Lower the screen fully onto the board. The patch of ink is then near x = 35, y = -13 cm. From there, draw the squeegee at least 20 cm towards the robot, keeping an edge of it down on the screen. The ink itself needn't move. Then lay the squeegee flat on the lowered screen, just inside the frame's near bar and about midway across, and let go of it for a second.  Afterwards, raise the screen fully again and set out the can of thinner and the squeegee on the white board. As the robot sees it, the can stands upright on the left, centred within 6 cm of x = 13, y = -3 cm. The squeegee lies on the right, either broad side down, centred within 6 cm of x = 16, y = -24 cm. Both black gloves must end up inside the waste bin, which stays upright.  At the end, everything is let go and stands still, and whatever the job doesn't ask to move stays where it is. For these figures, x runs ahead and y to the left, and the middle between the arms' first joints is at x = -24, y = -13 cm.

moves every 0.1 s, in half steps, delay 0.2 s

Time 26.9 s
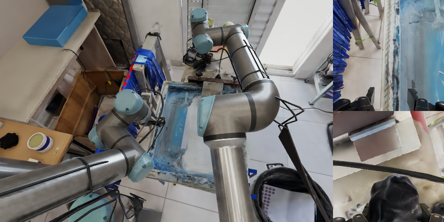C557 R523684441507599509418501557071 L460673340505597526598500482053

R497484503
R497486503
R498490501
R498494501
hold
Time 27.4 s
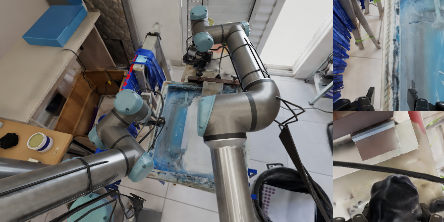C557 R523682441507599509418500557071 L460673340505597526598500482053

hold
hold
R500504498
R500506498
R500506498
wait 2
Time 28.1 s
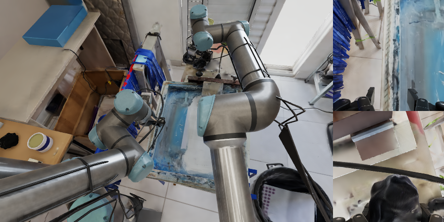C557 R523681441507599510418500557071 L460673340505597526598500482053

hold
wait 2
R503482497500498500490
R511444482500494498490
R522388460501488496490
R535332428500482494490
